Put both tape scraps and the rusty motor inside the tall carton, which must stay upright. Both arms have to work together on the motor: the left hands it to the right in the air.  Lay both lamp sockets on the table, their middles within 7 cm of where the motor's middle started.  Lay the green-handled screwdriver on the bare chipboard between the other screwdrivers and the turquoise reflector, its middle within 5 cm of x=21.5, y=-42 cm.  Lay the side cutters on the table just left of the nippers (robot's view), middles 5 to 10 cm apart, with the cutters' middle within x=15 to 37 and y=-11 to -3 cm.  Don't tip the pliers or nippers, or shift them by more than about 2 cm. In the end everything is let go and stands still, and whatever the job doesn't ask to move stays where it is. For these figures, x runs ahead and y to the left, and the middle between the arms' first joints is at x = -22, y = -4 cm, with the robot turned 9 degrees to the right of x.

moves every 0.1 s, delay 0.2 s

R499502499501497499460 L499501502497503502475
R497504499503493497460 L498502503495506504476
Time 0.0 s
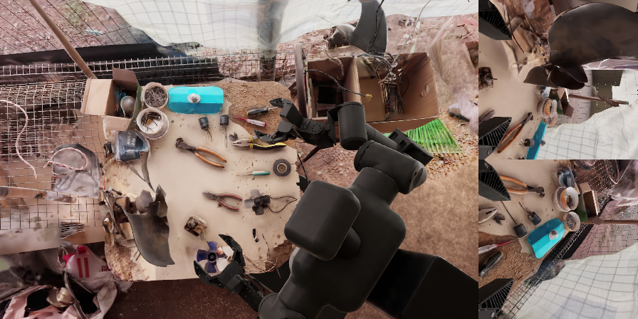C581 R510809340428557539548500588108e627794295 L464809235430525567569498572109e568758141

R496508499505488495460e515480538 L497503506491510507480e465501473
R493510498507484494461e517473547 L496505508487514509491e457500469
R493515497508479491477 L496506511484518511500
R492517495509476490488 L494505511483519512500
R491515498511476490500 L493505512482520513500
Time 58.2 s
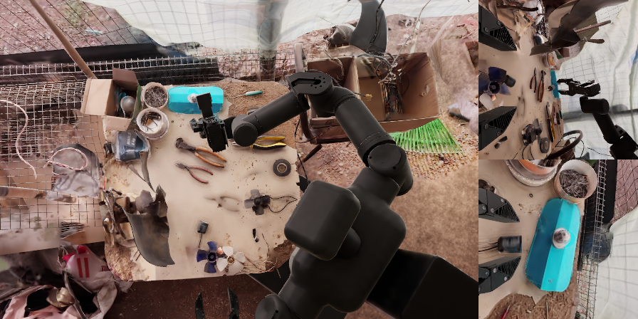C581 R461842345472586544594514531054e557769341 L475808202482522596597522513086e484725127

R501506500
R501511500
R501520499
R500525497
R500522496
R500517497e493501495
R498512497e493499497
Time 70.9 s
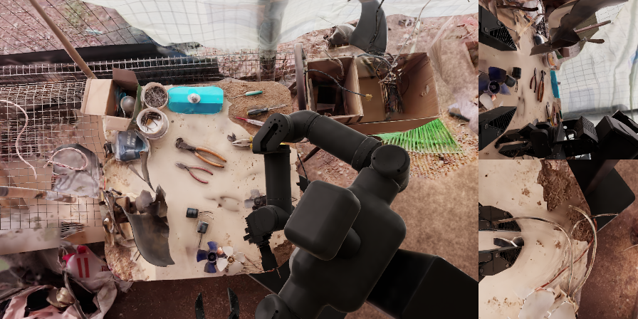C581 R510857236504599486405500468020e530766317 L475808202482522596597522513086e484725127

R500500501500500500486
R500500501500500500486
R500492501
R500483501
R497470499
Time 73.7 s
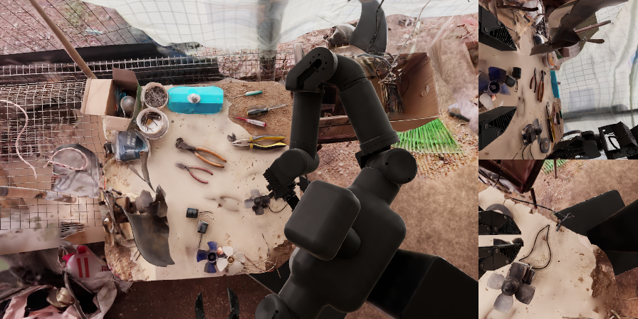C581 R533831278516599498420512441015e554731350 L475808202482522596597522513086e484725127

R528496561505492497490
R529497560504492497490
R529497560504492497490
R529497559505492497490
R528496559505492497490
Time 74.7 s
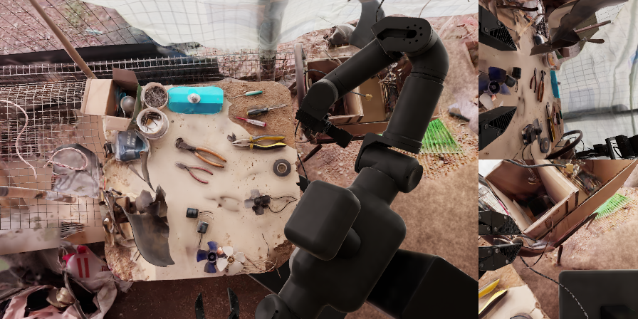C581 R562828334524595517447528420015e602711355 L475808202482522596597522513086e484725127

R522510545503495498490e507498497
R519523534502497498490e500508502
R516532528502498498490
R514544516
R512550513
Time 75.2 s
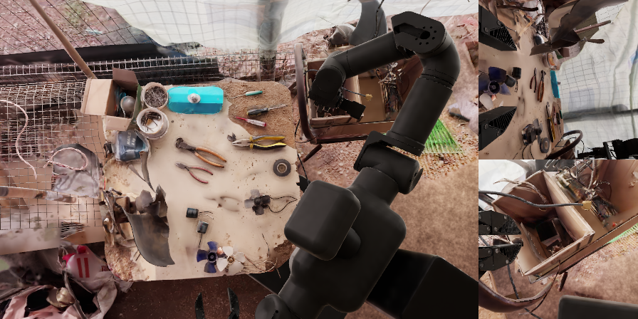C581 R574834360524593526459534416015e610712353 L475808202482522596597522513086e484725127

R514551509
R516548509
R517545509
R518544510
R518541511
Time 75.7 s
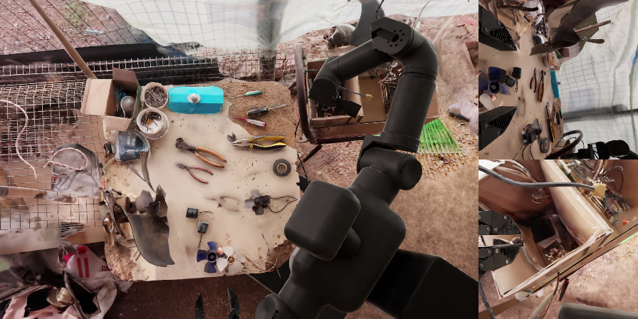C581 R578858367524594526459534416015e602724357 L475808202482522596597522513086e484725127

R519539511
R518537513
R518536514501500498490
R517532515502501497490
R516529513
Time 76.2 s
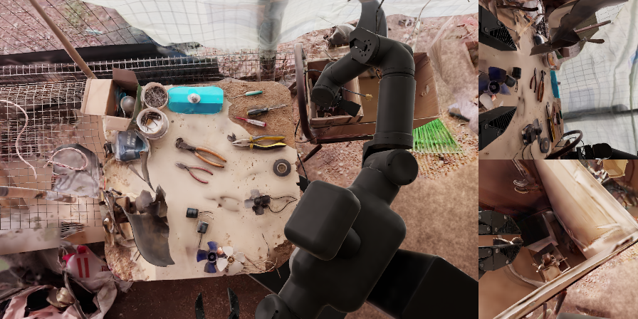C581 R585878374524593526458534416015e591735359 L475808202482522596597522513086e484725127

R514527514
R515526514501501498490
R514524514502501498490
R512523514502501498490
R511519512
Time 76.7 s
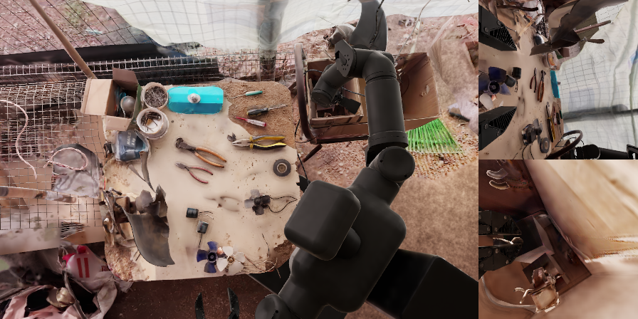C581 R591890382527592527457537417015e584746357 L475808202482522596597522513086e484725127

R509516510
R506509505501500499514
R503504501501500499514
R499502499500500499511
R499501500500500500505
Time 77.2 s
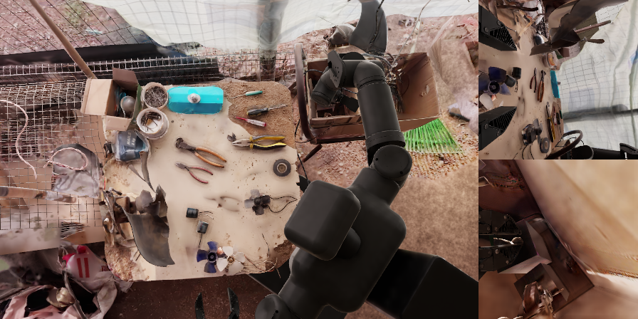C581 R596899387529591529457539419020e581756354 L475808202482522596597522513086e484725127

hold
hold
hold
hold
hold
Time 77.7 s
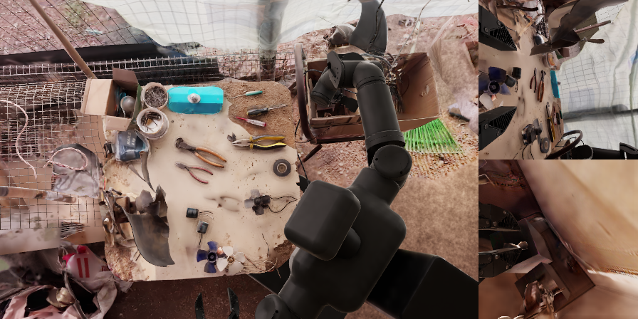C581 R595899387529591529457539419028e581755354 L475808202482522596597522513086e484725127

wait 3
R497493495499499500500
R494486490
R488477486499499501500
R485471482498498502500
R482465481498499503500
R481462481
R479458481499499502500
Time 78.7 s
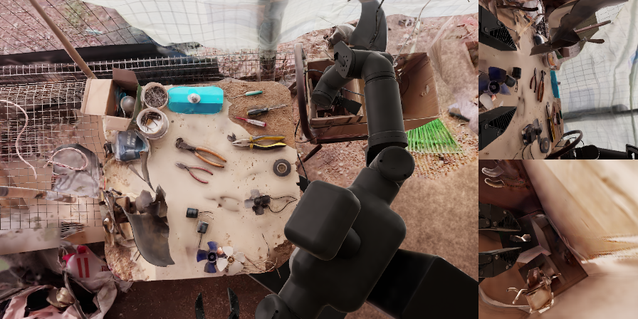C581 R592889379528592527459537416028e585745357 L475808202482522596597522513086e484725127

R477455481
R476451484
R476449485499500502500
R478446487
R480444488e522465493
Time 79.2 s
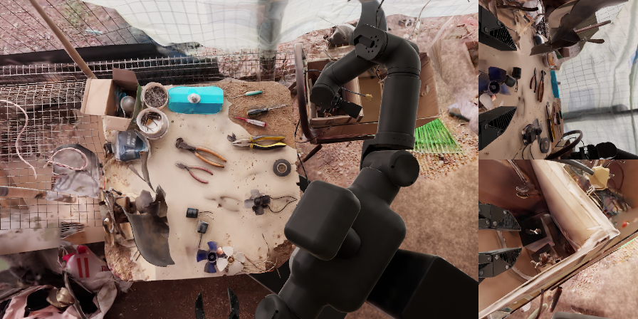C581 R584867369527593526460535415028e595728358 L475808202482522596597522513086e484725127

R482441487e522464490
R485437488
R483436488501500503520
R483436489501501503520
R468452491501504504514
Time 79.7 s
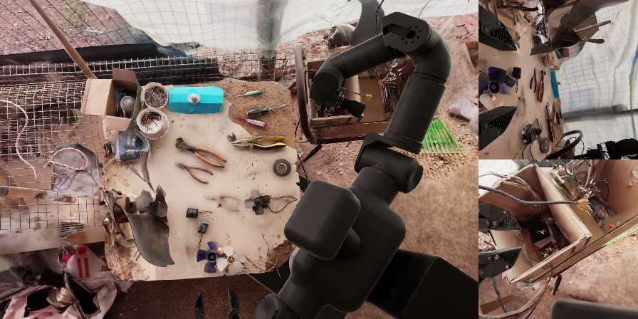C581 R578838360527593524459534415031e605712354 L475808202482522596597522513086e484725127

R454468492500507505505
R444486488499507506500e465489504
R439496486499507505500e453492505
R440500482497508504500
R439501482497508504500
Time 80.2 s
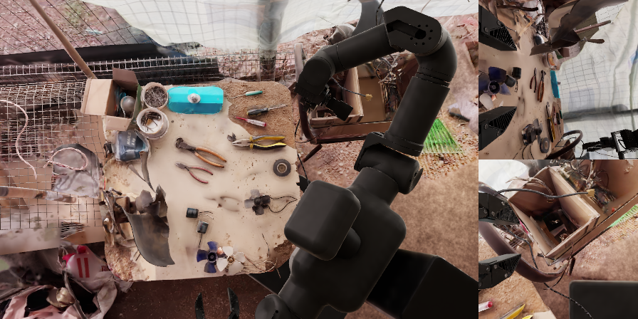C581 R557820353521596520447528420047e599700351 L475808202482522596597522513086e484725127

R438501482498507504500
R438501482498507505500
R438501481498508505500
R438501481498508504500
R439504482498507505500
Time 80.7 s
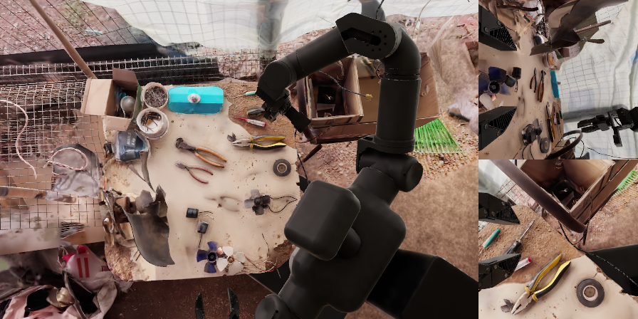C581 R525820344516598512432519429047e575700351 L475808202482522596597522513086e484725127

R440507482497508505500
R450521484497508505500
R457533486498508505500
R471544488497508503500
R477548489497507503500
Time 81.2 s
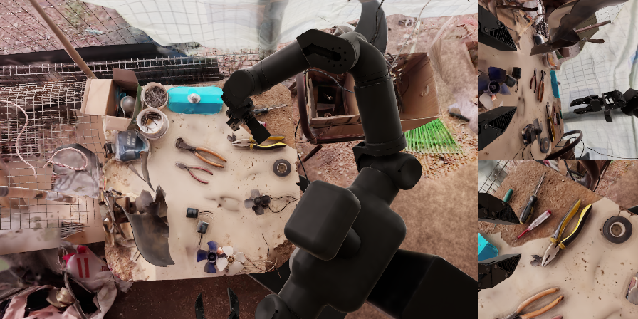C581 R495825335507600505421509440047e555706347 L475808202482522596597522513086e484725127

R488545493497507503500
R494540494498506503500
R499530498499505502500
R501523497498503501500
R500511499
